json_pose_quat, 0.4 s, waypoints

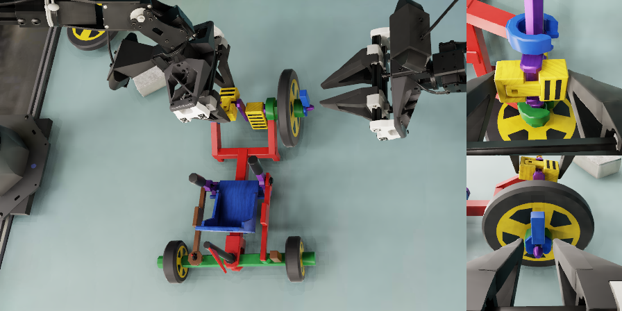R 82 -147 103, 0 97 -26, 100 0 0, 22. L 83 14 90, -15 -27 -95, 99 0 -15, 51. Camera -244 -205 707, 34 29 -89, 10 -96 -27
{"right": {"position": [0.082, -0.147, 0.103], "rotation": [0.431, -0.561, -0.561, -0.430], "gripper": 0.022}, "left": {"position": [0.083, 0.014, 0.090], "rotation": [0.040, 0.693, 0.704, -0.150], "gripper": 0.051}}

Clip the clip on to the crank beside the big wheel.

{"right": {"position": [0.082, -0.143, 0.104], "rotation": [0.433, -0.561, -0.559, -0.430]}, "left": {"rotation": [0.041, 0.692, 0.705, -0.150], "gripper": 0.039}}
